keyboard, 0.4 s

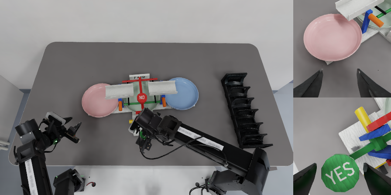R 5 759 185, -30 94 13, 43 1 91, 64. L -295 724 226, 37 65 67, 87 1 -49, 44. Camera 896, 1 90 43, 100 -1 0

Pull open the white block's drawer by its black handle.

R> d18 r30 k1 q2 j2
